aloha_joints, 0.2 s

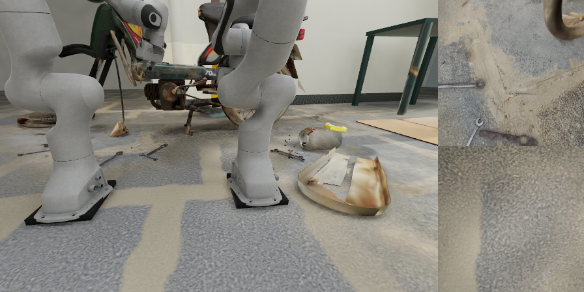R joints -1 -38 -1 -159 0 120 45, 329 -306 312, -1 1 -100, -2 -100 -1, 78. L joints -9 -11 -17 -118 15 102 -58, 454 127 427, 5 32 -95, 96 -29 -4, 39. Camera -646 -98 403, 93 -11 -35, -12 -99 0
[-0.161, -0.191, -0.299, -2.059, 0.267, 1.777, -1.009, 0.50, -0.011, -0.667, -0.010, -2.772, 0.004, 2.100, 0.782, 1.00]

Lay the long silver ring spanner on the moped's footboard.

[-0.114, -0.346, -0.290, -2.380, 0.159, 1.889, -1.399, 0.52, -0.011, -0.667, -0.010, -2.772, 0.004, 2.100, 0.782, 1.00]
